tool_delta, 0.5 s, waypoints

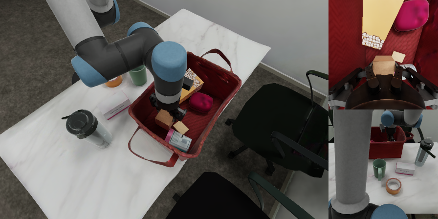R 8 517 238, -1 100 0, 85 1 -52, 57. Camera 603, -1 89 45, 100 1 0

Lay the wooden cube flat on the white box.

R481399299500500500460
